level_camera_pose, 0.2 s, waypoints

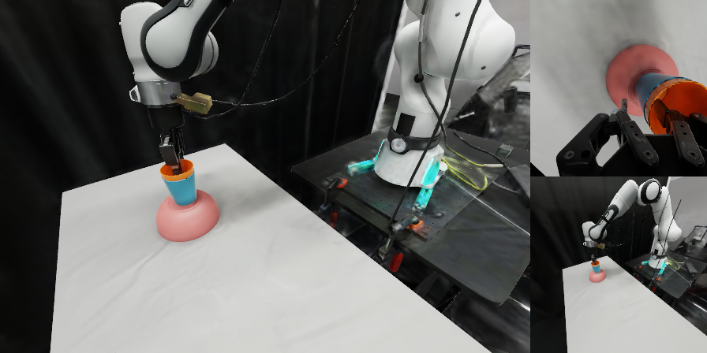R -232 321 511, 2 99 -13, 16 -13 -98, 42. Camera 459, -2 57 82, 100 3 0
R442580378502599487516487402042

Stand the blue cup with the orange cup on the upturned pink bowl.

R442570379502599487516487402042
